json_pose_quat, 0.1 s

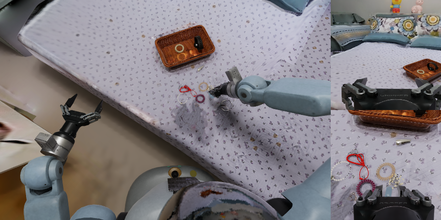R 519 -210 57, 41 22 -89, 48 -88 0, 33. L 419 318 264, 92 -29 -26, -29 -96 3, 104. Camera 123 46 926, 33 -2 -94, -5 -100 0
{"right": {"position": [0.519, -0.210, 0.057], "rotation": [0.057, -0.942, -0.239, -0.230], "gripper": 0.033}, "left": {"position": [0.419, 0.318, 0.264], "rotation": [0.101, 0.787, -0.109, 0.599], "gripper": 0.104}}

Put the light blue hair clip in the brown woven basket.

{"right": {"position": [0.508, -0.211, 0.053], "rotation": [0.056, -0.942, -0.243, -0.225], "gripper": 0.032}}
